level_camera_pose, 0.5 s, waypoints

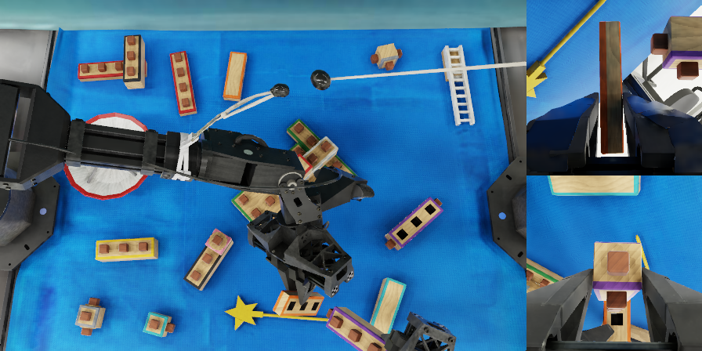R 142 644 -40, -5 93 35, -40 30 -86, 31. L 39 680 43, 13 79 -60, 69 -50 -52, 15. Camera 791, -2 95 30, 100 2 0
R536661240495593535460530414031 L510670261513579440569450448015

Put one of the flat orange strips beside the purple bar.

R536661240495593535460530414000 L513669260513577437566446448000
